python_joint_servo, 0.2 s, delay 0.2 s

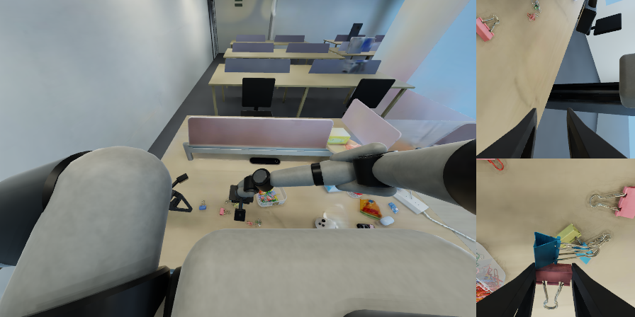R joints -48 19 -90 -90 -58 -2 -57, 400 48 73, 20 5 -98, 8 99 7, 32. L joints -17 74 -38 -96 43 35 -83, 318 252 149, -31 -84 -44, -45 -28 85, 27. Torso joints 698. Base. Camera 63 60 689, 71 0 -71, 0 -100 0
right.servo_j([-0.845, 0.332, -1.562, -1.568, -1.015, -0.033, -0.999])
right.gripper.move(0.032)
left.servo_j([-0.293, 1.290, -0.666, -1.684, 0.749, 0.615, -1.446])
left.gripper.move(0.027)
torso.move(0.698)
base.move(0.000, 0.000, 0.000)

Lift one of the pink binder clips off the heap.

right.servo_j([-0.922, 0.375, -1.607, -1.595, -1.110, -0.150, -0.893])
right.gripper.move(0.027)
left.servo_j([-0.373, 1.126, -0.666, -1.660, 0.669, 0.798, -1.433])
